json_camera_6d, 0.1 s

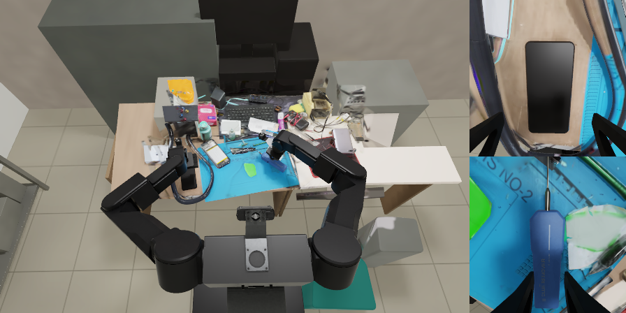R 189 -3 1313, -8 42 90, 62 -69 38, 30. L -233 48 1264, -1 34 94, 98 -17 7, 88. Camera 1207, -2 -49 -87
{"right": {"position": [0.189, -0.003, 1.313], "rotation": [-0.782, -0.590, 0.201, 0.617, -0.690, 0.378], "gripper": 0.030}, "left": {"position": [-0.233, 0.048, 1.264], "rotation": [-0.188, -0.925, 0.329, 0.982, -0.173, 0.073], "gripper": 0.088}}

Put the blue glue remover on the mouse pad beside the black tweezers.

{"right": {"position": [0.188, -0.003, 1.313], "rotation": [-0.782, -0.590, 0.199, 0.617, -0.690, 0.379], "gripper": 0.034}, "left": {"position": [-0.233, 0.049, 1.264], "rotation": [-0.188, -0.925, 0.330, 0.982, -0.174, 0.073], "gripper": 0.088}}
